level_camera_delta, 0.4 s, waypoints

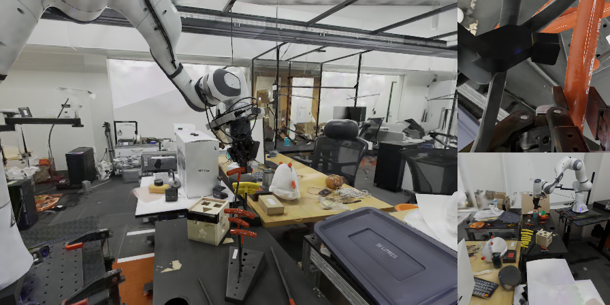R 57 205 705, 13 94 -33, -64 33 69, 16. Camera 562, 0 20 98, 100 0 0

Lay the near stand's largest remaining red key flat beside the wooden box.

R444489522510434512484
